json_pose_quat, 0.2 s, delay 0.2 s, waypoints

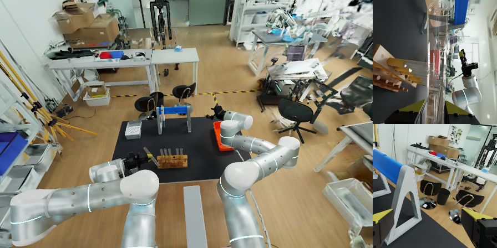R 939 -240 271, 73 58 -36, 66 -73 16, 85. L 566 232 220, 39 -91 -17, 14 -13 98, 19. Camera -112 23 1243, 69 -5 -72, -8 -100 -1
{"right": {"position": [0.939, -0.240, 0.271], "rotation": [0.139, -0.752, -0.337, -0.549], "gripper": 0.085}, "left": {"position": [0.566, 0.232, 0.220], "rotation": [0.635, 0.743, 0.182, 0.106], "gripper": 0.019}}

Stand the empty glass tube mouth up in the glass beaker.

{"left": {"position": [0.581, 0.291, 0.210], "rotation": [0.661, 0.625, 0.408, -0.083], "gripper": 0.000}}
